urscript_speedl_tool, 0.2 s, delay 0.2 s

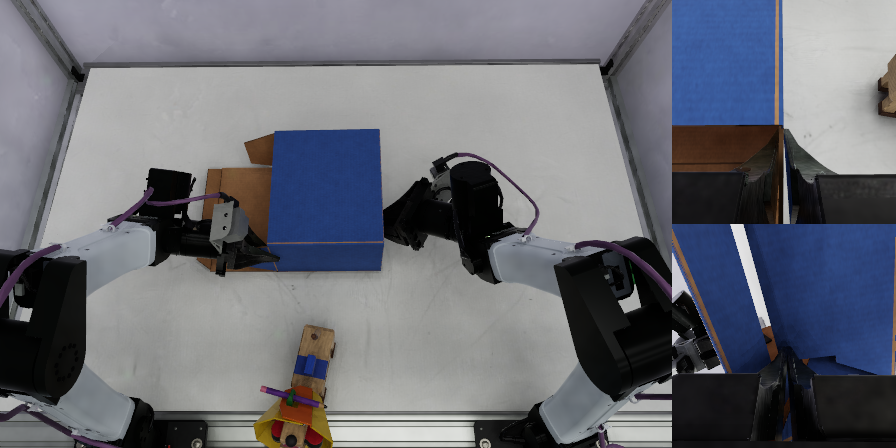R 48 781 368, -78 43 45, 38 90 -21, 0. L -113 789 311, 97 25 -1, -1 -1 -100, 3. Camera 869, -1 91 42, 100 1 0

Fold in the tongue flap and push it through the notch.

speedl(in_tool([0.055, -0.011, -0.125, 0.02, 0.02, 0.00]), a=5) # right
rq_move(255) # right
speedl(in_tool([0.000, 0.001, 0.002, 0.00, 0.00, 0.00]), a=5) # left
rq_move(255) # left
